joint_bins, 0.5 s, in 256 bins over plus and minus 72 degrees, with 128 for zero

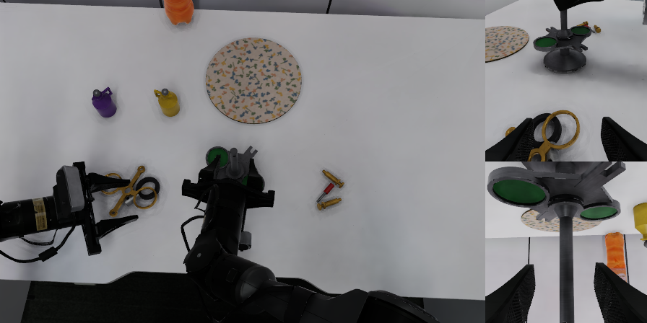R joints 65 118 -67 -80 54 -53, 339 -4 127, 84 -8 -54, 10 100 0, 49. L joints 18 117 -33 92 -66 -8, 285 188 68, 29 -86 -42, -95 -31 -2, 60. Camera 104 -28 872, 31 1 -95, 4 -100 0

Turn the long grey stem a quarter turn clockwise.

128 128 125 136 128 126 129 128 128 128 128 128 128 155
